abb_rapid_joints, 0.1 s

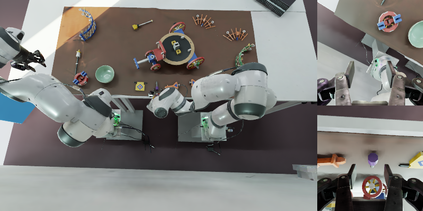R joints 26 -3 53 -148 -64 138 -51, 181 28 44, 65 6 -76, -8 100 0, 49. L joints 40 -46 7 -129 4 84 19, 169 651 367, 1 -1 -100, 51 -86 1, 55. Camera -219 11 1142, 25 1 -97, 3 -100 0
T_ROB_R: MoveAbsJ [26.4,-3.4,53.3,-148.0,-64.1,138.0,-50.7], vmax, fine, tool0;
T_ROB_R: g_MoveTo 49.4;
T_ROB_L: MoveAbsJ [39.9,-45.9,7.2,-129.3,3.6,84.3,19.0], vmax, fine, tool0;
T_ROB_L: g_MoveTo 54.6;

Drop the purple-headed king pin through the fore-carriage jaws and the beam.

T_ROB_R: MoveAbsJ [25.3,2.8,52.6,-145.7,-68.5,136.5,-48.0], vmax, fine, tool0;
T_ROB_R: g_MoveTo 48.8;
T_ROB_L: MoveAbsJ [39.9,-45.9,7.3,-129.3,3.6,84.3,19.0], vmax, fine, tool0;
T_ROB_L: g_MoveTo 54.7;
